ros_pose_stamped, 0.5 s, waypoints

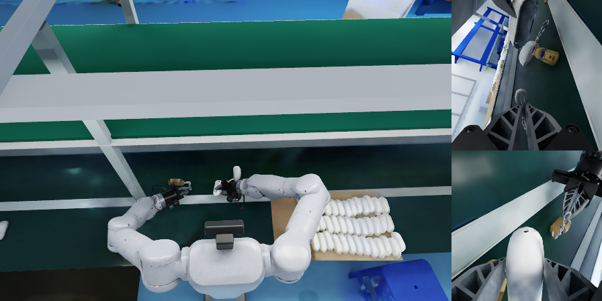R 438 21 92, 24 76 -61, 27 55 79, 30. L 474 177 66, 52 -83 -20, -42 -4 -91, 3. Camera -173 9 1390, 55 -3 -83, -4 -100 0
right_pose: {position: {x: 0.4380, y: 0.0210, z: 0.0919}, orientation: {x: 0.177, y: 0.879, z: 0.440, w: 0.049}}
right_gripper: {position: 0.0302}
left_pose: {position: {x: 0.4736, y: 0.1769, z: 0.0657}, orientation: {x: -0.352, y: 0.689, z: -0.631, w: 0.051}}
left_gripper: {position: 0.0030}

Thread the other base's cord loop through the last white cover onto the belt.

right_pose: {position: {x: 0.4543, y: 0.0503, z: 0.0919}, orientation: {x: 0.197, y: 0.853, z: 0.483, w: 0.029}}
right_gripper: {position: 0.0160}
left_pose: {position: {x: 0.4731, y: 0.1776, z: 0.0666}, orientation: {x: -0.351, y: 0.690, z: -0.631, w: 0.053}}
left_gripper: {position: 0.0000}
